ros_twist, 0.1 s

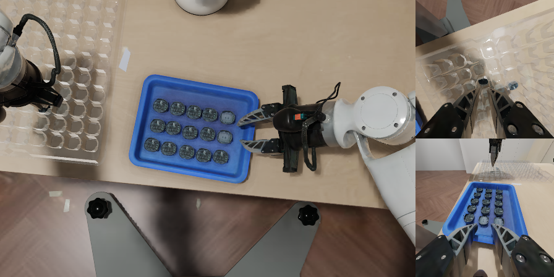R 459 -59 43, -2 79 -61, 100 3 0, 33. L 506 313 48, -1 0 -100, 36 93 -1, 13. Camera 296 19 869, 18 -1 -98, 5 -100 2

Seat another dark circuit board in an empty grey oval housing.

right_twist: {linear: {x: 0.000, y: 0.035, z: -0.011}, angular: {x: 0.00, y: 0.00, z: 0.00}}
right_gripper: {position: 0.032}
left_twist: {linear: {x: -0.002, y: 0.002, z: -0.014}, angular: {x: 0.00, y: 0.00, z: 0.00}}
left_gripper: {position: 0.014}
